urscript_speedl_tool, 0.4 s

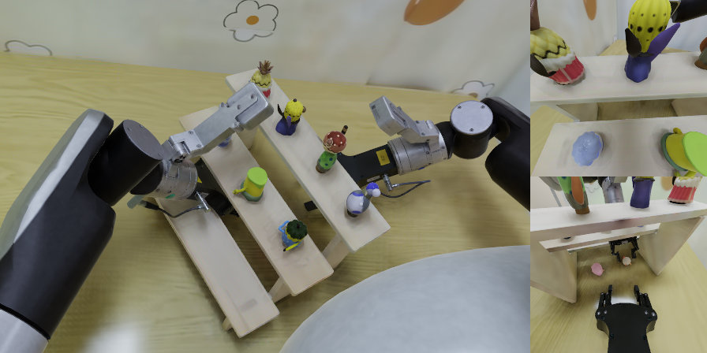R 222 666 447, -85 48 -21, -24 -1 97, 51. L 99 674 429, 60 70 39, 55 0 -84, 46. Camera 701, 18 81 56, 98 -22 0

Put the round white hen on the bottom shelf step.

speedl(in_tool([0.000, 0.000, 0.000, 0.00, 0.00, 0.00]), a=5) # right
rq_move(67) # right
speedl(in_tool([-0.001, 0.001, 0.027, 0.00, 0.00, 0.00]), a=5) # left
rq_move(102) # left
